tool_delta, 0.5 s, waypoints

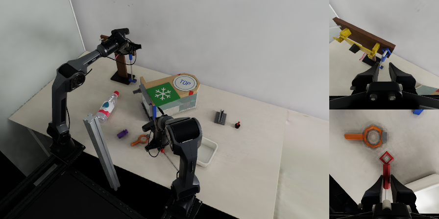R -19 959 600, -6 99 10, 83 0 56, 17. L -195 726 1053, 3 72 70, 99 -10 6, 25. Camera 993, 0 75 66, 100 0 0

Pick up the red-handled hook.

R501502517500501500483 L500500500500500500499
